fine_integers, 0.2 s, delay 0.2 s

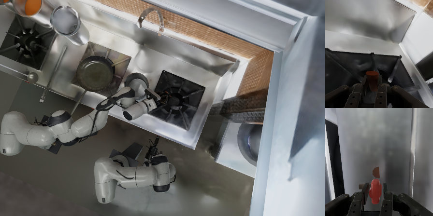R 319 -483 -171, 100 9 -3, -3 -1 -100, 32. L 637 -400 124, 72 -45 -53, -22 -87 44, 23. Camera 470 -450 1383, 5 3 -100, 44 -90 0
31924,-48329,-17072,-12759,11600,-11329,3164,63719,-40003,12394,23787,-182,11235,2265

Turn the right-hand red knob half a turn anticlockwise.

31939,-48453,-17207,-12703,11363,-11823,5236,63724,-39997,12392,23795,-180,11234,0
